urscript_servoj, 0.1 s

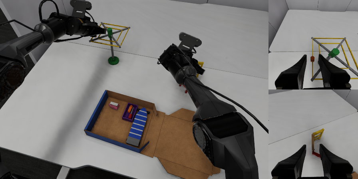R joints 29 139 -121 -46 56 74, 569 -130 142, 65 -29 -70, -40 -92 0, 35. L joints -3 124 -105 4 25 -7, 614 278 195, 77 -1 -64, -1 -100 0, 32. Camera 5 -61 689, 57 15 -81, 25 -97 0
servoj([0.5074, 2.4253, -2.1187, -0.7978, 0.9801, 1.2871]) # right
rq_move(164) # right
servoj([-0.0473, 2.1669, -1.8300, 0.0618, 0.4288, -0.1236]) # left
rq_move(173) # left

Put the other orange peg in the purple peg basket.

rq_move(165) # right
servoj([-0.0473, 2.1924, -1.8566, 0.0629, 0.4319, -0.1215]) # left
